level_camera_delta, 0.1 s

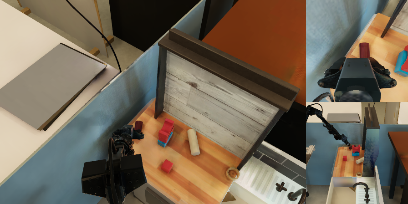R -77 791 409, 7 75 65, 99 1 -11, 46. Camera 843, 0 83 56, 100 0 0

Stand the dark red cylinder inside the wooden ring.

R503505499499500499499
